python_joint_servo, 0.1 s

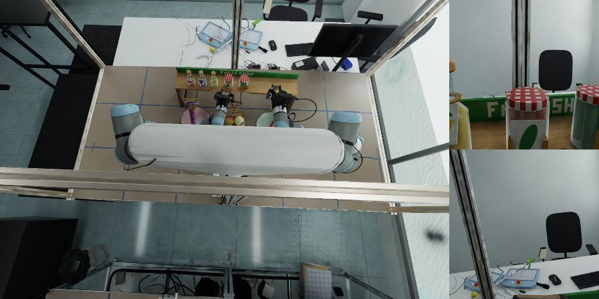R joints 21 -80 139 -74 30 66, 495 -256 477, 98 2 -20, -1 -99 -15, 43. L joints -22 -129 -90 -138 -37 -49, 589 50 287, 96 -17 -21, -17 -99 1, 62. Camera -233 23 1540, 29 2 -96, 4 -100 -1
right.servo_j([0.367, -1.389, 2.419, -1.296, 0.520, 1.147])
right.gripper.move(0.043)
left.servo_j([-0.390, -2.245, -1.563, -2.410, -0.650, -0.851])
left.gripper.move(0.062)

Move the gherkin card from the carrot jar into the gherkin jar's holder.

right.gripper.move(0.030)
left.servo_j([-0.425, -2.270, -1.540, -2.401, -0.690, -0.849])
